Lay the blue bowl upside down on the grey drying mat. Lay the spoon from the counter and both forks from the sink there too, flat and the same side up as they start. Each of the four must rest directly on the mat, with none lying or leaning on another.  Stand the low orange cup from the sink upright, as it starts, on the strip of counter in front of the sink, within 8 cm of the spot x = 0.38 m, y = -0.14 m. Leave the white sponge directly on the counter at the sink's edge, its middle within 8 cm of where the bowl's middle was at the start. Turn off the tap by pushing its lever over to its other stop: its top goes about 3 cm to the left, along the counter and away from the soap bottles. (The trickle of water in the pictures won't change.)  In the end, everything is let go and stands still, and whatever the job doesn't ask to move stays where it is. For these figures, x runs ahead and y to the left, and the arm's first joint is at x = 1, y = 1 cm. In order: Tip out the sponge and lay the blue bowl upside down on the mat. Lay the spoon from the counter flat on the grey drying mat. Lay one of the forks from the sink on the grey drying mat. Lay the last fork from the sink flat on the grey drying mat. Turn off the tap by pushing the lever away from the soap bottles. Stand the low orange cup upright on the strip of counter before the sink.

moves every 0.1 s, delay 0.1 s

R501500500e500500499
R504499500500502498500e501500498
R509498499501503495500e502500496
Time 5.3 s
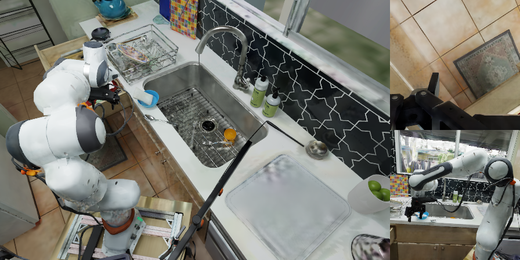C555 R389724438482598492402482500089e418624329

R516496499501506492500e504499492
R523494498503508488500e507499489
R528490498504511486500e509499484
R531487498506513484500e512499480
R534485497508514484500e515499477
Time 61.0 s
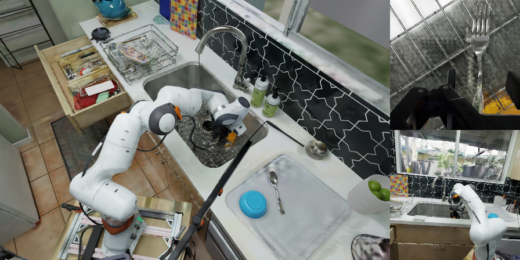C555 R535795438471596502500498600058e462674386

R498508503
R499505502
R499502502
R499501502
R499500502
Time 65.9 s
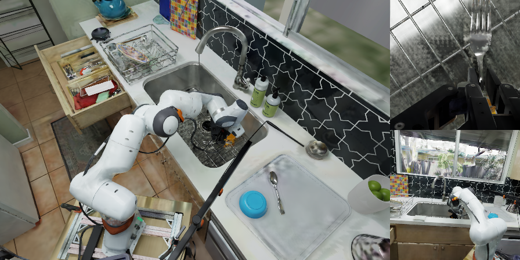C555 R535804440471596499502501600016e463681388

hold
R499491499
R499481498
R499461499
R499442500
R497447501
R495460500
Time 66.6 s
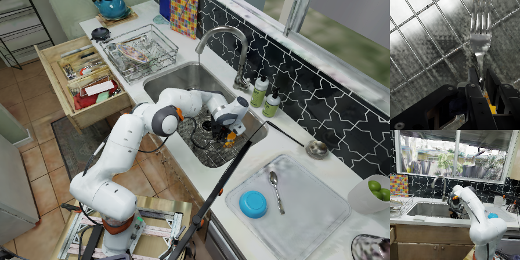C555 R537795440473596499502501600016e463677387

R493477498
R493489497
R493494498
R494494499
R495492500
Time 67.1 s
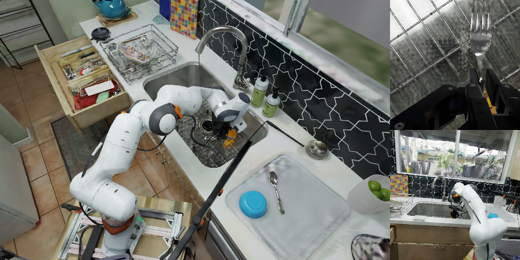C555 R536791440472596500502501600016e462673385

R497492501
R499494501
R500497501
hold
hold
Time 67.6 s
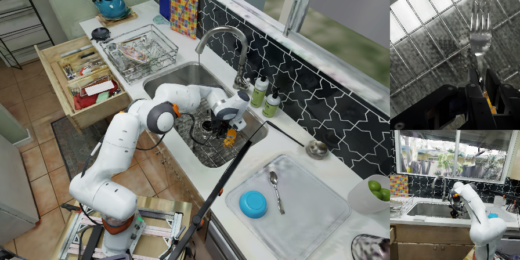C555 R535789440472596499502502600016e460672385

R500502501
R500501502
R500501502
R500501503
R501501502
R501501502
R501501501
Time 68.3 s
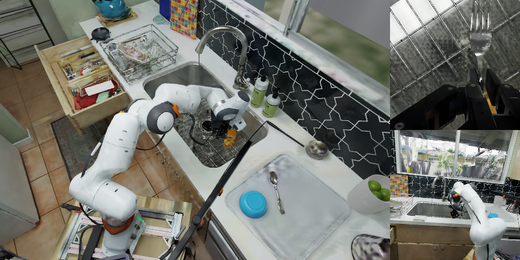C555 R535789440472596499502502600016e460672385

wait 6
R502498499500497500490
R503494498499495501490
R505485494499490501490
R507477490498485502490
R510467485496478503490
R512459481495474503490
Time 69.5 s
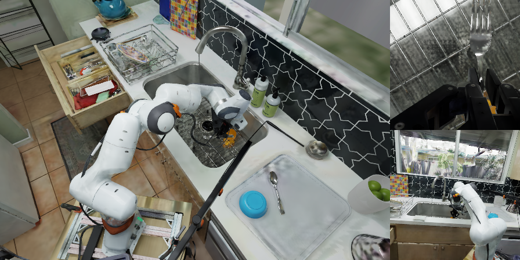C555 R535786439470595497494501600016e461672385

R513454479494472503490
R514452479494471503490
R513453479494471503490
R514454479494471503490
R514455479494471503490
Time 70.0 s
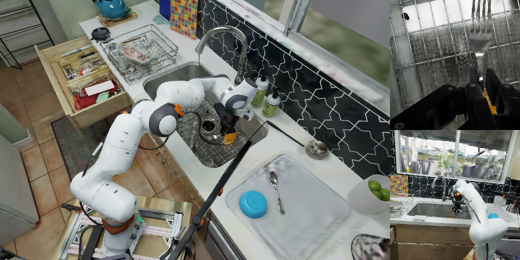C555 R539770433469594483462504593016e464670382

R514455479494471503490
R514455479494471503490
R514455480494471503490
R513455480494470503490
R513454481494470503490
